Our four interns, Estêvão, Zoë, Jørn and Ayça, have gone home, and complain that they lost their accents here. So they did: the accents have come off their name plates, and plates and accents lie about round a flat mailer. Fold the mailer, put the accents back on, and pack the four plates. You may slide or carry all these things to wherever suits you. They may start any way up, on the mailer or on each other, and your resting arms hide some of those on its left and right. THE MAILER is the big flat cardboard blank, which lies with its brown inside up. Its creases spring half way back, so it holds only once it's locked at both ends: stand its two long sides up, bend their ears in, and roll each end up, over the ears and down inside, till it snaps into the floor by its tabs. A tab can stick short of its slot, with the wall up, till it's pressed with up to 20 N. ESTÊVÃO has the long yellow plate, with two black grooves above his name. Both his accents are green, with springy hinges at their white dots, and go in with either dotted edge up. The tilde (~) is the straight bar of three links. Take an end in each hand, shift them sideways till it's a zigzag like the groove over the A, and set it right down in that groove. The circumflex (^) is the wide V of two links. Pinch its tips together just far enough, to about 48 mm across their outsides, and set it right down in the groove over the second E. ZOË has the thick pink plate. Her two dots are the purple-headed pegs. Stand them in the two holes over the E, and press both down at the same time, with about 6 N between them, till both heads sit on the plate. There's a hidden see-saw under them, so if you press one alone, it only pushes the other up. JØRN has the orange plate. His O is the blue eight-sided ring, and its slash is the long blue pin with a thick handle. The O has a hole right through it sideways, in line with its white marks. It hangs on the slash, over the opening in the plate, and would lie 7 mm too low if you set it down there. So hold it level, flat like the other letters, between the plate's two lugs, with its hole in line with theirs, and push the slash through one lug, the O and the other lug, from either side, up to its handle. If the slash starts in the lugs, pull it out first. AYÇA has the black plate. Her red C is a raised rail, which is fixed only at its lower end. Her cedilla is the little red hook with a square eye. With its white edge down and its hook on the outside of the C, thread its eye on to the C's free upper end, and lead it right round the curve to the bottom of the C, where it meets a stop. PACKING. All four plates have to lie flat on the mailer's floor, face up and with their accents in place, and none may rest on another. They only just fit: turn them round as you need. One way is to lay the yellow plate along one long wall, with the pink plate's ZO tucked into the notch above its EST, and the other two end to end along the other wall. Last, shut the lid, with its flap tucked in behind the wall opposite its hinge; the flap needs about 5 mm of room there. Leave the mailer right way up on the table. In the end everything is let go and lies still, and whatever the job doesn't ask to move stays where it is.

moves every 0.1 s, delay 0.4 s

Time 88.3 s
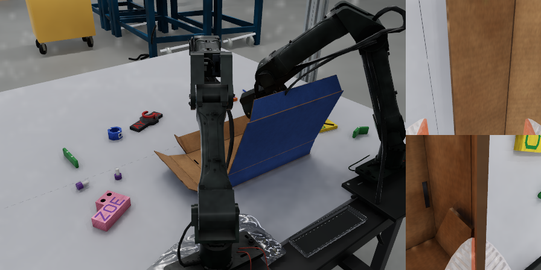C531 R571637489554577534566437540003 L499638498503600500555498416063

L490498498499502504500
L490497499500502504500
L490497500500503503500
L491498499500503503500
L491497500500503503500
L490498499500502503500
L490498500500502504500
L490498499500502504500
R500500501499500502490 L490500499500502503500
R500500501498500504498 L491502498500502503500
R500499501497500505499 L489507497499502503500
R501499501496500505499 L488510495499502503500
R502500502496501505499 L487511495500501504500
R503501502496501505499 L487511494500501504500
R502501502497501503499 L487504495501501503500
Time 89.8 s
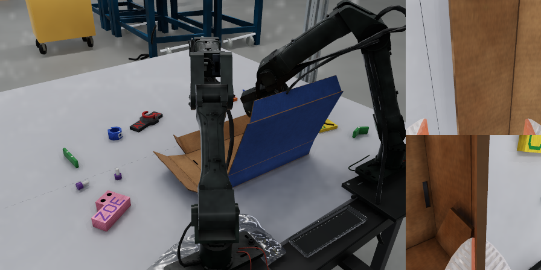C531 R570636489550580533569440541003 L499640498503600500555498416063

R502500502 L487499497502501503500
R501501502 L487496498503501503500
R501501503 L487495499503501504500
R501500503 L487497498502500504500
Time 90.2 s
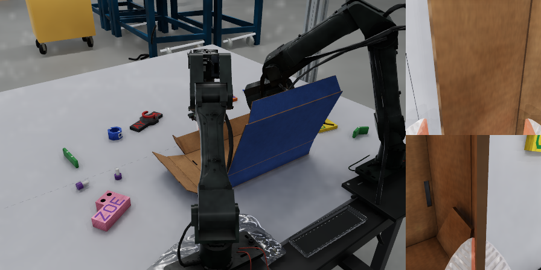C531 R571636489546583530571445543003 L498649497503600497555496417063

R500500504 L486498498502500504500
R500499505 L486498498501500504500
R500499505503499500499 L485497498501500504500
R500498506503499500499 L488496496501500504494
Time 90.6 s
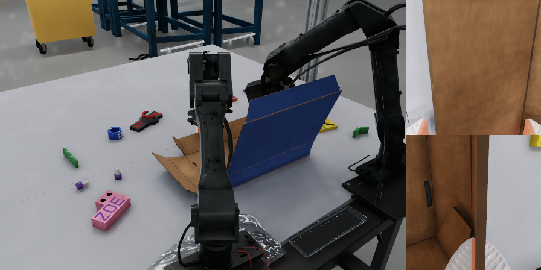C531 R571636488546585526572447544003 L498652496504600498555496417063

R500498506504499500499 L490495493501501504494
R499498506504499500499 L491492491501501505491
R499498507504499500499 L492490491500501505493
R500498507504499500499 L493488490500501505495
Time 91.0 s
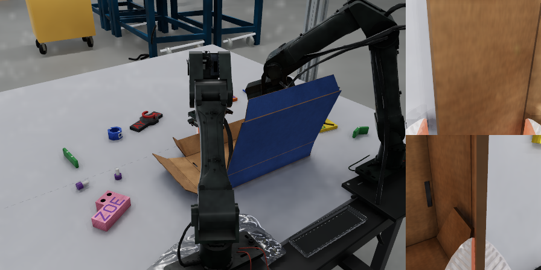C531 R572637488546585525572448545003 L498653496505600499556496417061

R500498507504499500499 L495486490501501505500
R500498507504499500499 L497483489501501504500
R500498507504499500499 L499481489501501504500
R500498506505500500499 L501479489501502504500
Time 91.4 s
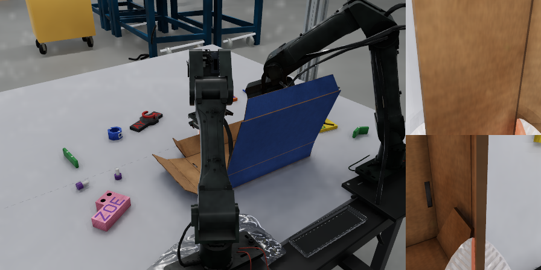C531 R572637488546585525572448545003 L498653494504600499556496417051

R500499506505502500499 L502477490502502503500
R500499506505503500499 L503476492503502503494
R500499506505503501499 L504476493503502503494
R499499506505503501499 L503479495502502502487
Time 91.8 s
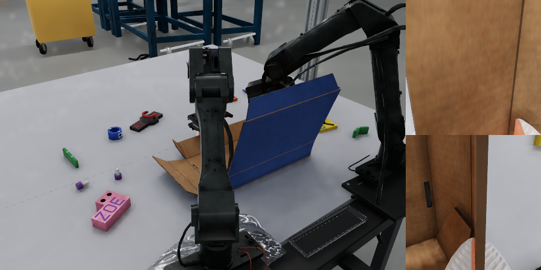C531 R572636488545585525571448548003 L498653491503600497557496418051

R500499506505503501499 L502481497502502502489
R500499506506503501499 L501483498502502502484
R500499506506504501499 L501484498502502501487
R499499506506504501499 L501484498501502501484
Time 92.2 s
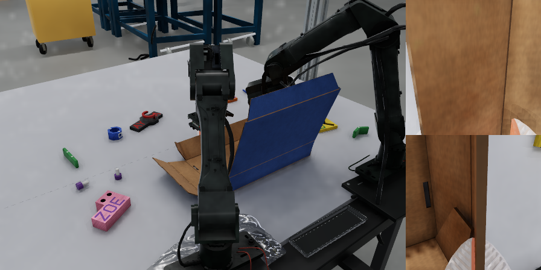C531 R572636488545585526570448549003 L498650490501600499557498418040

R499499506505504501499 L501486498501502501487
R499499506505504501499 L499487501501502502487
R499499506505504501499 L497489503502502502489
R499499505505504501499 L496490505503502503492
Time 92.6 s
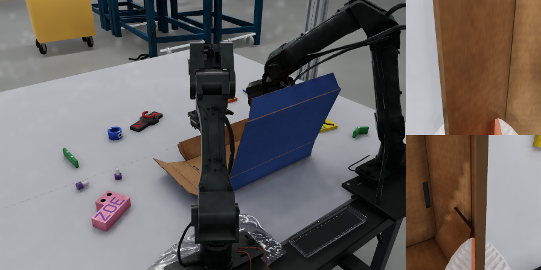C531 R572636488546585526570448549003 L498649490501600499557499418023

R499499505505503501499 L495491508504502504500
R499499504505503499499 L495491508504502504500
R498499504506502498499 L494491508504502504500
R498500504508503495499 L494491508504502504500
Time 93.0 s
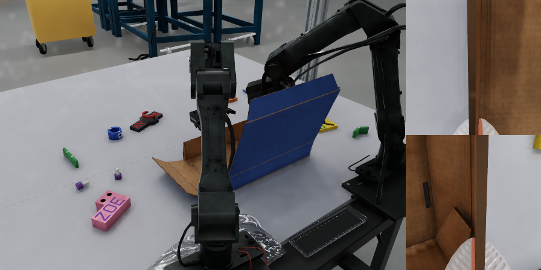C531 R571637488545585526571448548003 L500648487504600496557494418003

R498500505510503491499 L494491508504501504498
R497501505512502489499 L494491508504501504498
R497502504513502488499 L494491508504501504498
R497502504513502488499 L494491508504501504498
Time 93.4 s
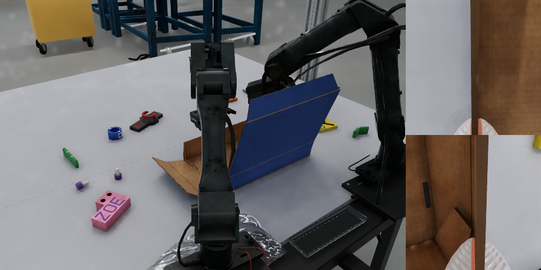C531 R572636488545585527571447547003 L500648487504600496556494418003

R497502504512502488499 L494491508504501504498
R496502504512502488499 L494491508504501504498
R496503503512502488499 L494492507504501504498
R496504502511501489499 L494492505503501504498
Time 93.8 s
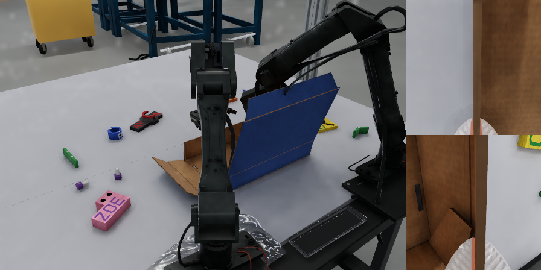C531 R571636488556576534563435542003 L500648487504600496556494417003

R497504501510501490499 L495493503502500503498
R497503501508500492499 L495493503502500502498
R497503501507500493499 L495493502502500502498
R497503501506500495499 L495493502
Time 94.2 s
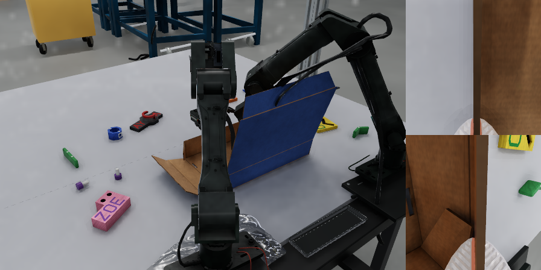C531 R571636489564566539555425536003 L500647488503600498556496417003

R498503501505500496499 L495493502
R498503501505500497499 L495493502
R498503501504500497499 L495493502
R498503501504500497499 L495493502
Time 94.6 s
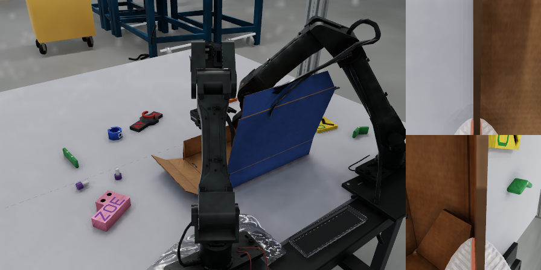C531 R571636489570558542549419531003 L500647489503600498555497417003

R498503501504500498499 L495493502
R498503501504500498499 L496494502
R498503501504500498499 L496494502
R498503500504500498499 L496494502
